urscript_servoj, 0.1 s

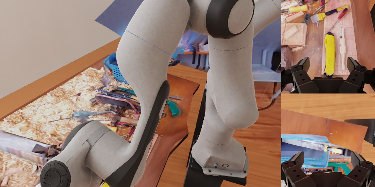R joints 0 -40 0 -155 0 113 45, 326 -227 300, -2 0 -100, -100 0 2, 85. L joints 20 14 31 -130 -32 112 122, 330 498 125, 4 -55 -83, -99 7 -9, 70. Camera 86 837 808, 25 -72 -65, -94 -33 0
servoj([0.0048, -0.6981, -0.0001, -2.7015, 0.0016, 1.9789, 0.7927]) # right
rq_move(0) # right
servoj([0.3453, 0.2483, 0.5326, -2.2715, -0.5513, 1.9550, 2.1370]) # left
rq_move(45) # left

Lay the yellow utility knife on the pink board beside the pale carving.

servoj([0.3470, 0.2523, 0.5318, -2.2648, -0.5522, 1.9514, 2.1414]) # left
rq_move(44) # left
